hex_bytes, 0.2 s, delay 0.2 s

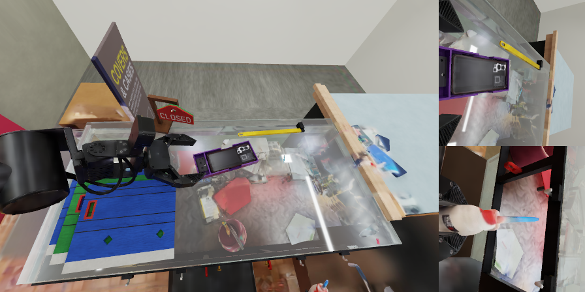R 313 581 -142, -20 67 72, 96 0 27, 32. L -18 425 204, 84 47 28, 32 0 -95, 103. Camera 656, 6 86 50, 100 -7 0

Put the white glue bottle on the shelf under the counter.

7D07DB8248057EE801CAD800800800800800800000
